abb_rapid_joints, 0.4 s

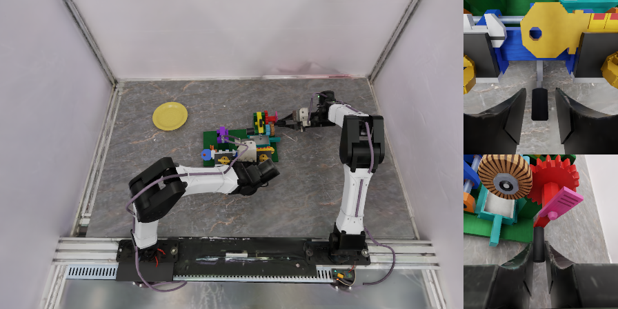R joints -1 133 91 -35 -76 -107, 471 -153 61, 7 97 -23, 86 6 50, 16. L joints -63 110 68 -26 -42 -58, 264 -11 43, 72 5 -69, 7 -100 0, 41. Camera -160 0 962, 48 4 -88, 2 -100 -3
T_ROB_R: MoveAbsJ [-1.3,132.7,91.5,-34.8,-76.1,-106.6], vmax, fine, tool0;
T_ROB_R: g_MoveTo 15.6;
T_ROB_L: MoveAbsJ [-63.2,109.8,68.3,-25.7,-42.3,-57.9], vmax, fine, tool0;
T_ROB_L: g_MoveTo 40.7;

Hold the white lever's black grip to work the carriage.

T_ROB_R: g_MoveTo 0.0;
T_ROB_L: MoveAbsJ [-63.1,109.8,68.2,-25.6,-42.3,-57.9], vmax, fine, tool0;
T_ROB_L: g_MoveTo 0.0;
